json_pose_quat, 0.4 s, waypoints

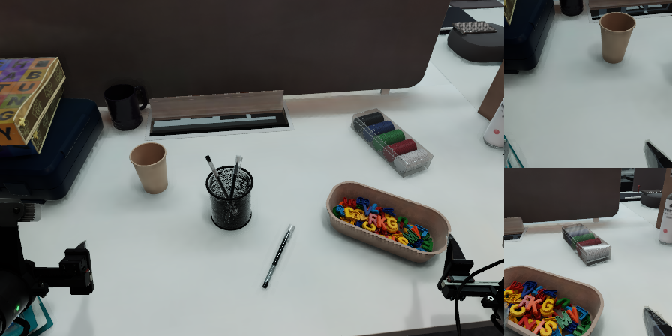R 247 -323 154, 99 -14 -9, -15 -99 -2, 88. L 308 285 171, 89 -9 -44, -12 -99 -3, 88. Camera -23 48 607, 72 -10 -69, -13 -99 0
{"right": {"position": [0.247, -0.323, 0.154], "rotation": [0.042, 0.734, -0.061, 0.675], "gripper": 0.088}, "left": {"position": [0.308, 0.285, 0.171], "rotation": [0.019, 0.847, -0.058, 0.527], "gripper": 0.088}}

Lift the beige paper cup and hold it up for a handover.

{"left": {"position": [0.452, 0.233, 0.188], "rotation": [0.062, 0.915, -0.149, 0.370]}}
